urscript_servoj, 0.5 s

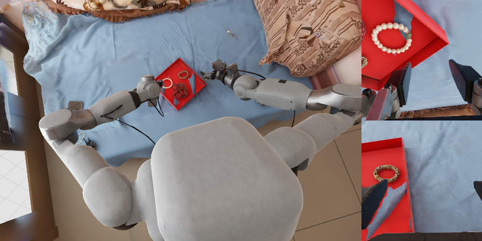R joints -19 20 -56 107 77 -4 22, 505 -240 136, 71 24 -67, 31 -95 -1, 100. L joints -2 -57 70 -95 68 -17 53, 523 58 90, 50 -12 -86, 24 97 0, 45. Camera 70 33 1137, 18 -5 -98, -26 -96 0
servoj([-0.3260, 0.3514, -0.9772, 1.8604, 1.3464, -0.0623, 0.3852]) # right
rq_move(0) # right
servoj([-0.0320, -0.9956, 1.2247, -1.6534, 1.1929, -0.2890, 0.9287]) # left
rq_move(139) # left

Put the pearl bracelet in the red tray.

servoj([-0.0276, -0.7180, 1.1929, -1.8757, 1.2700, -0.2576, 0.9157]) # left
rq_move(0) # left
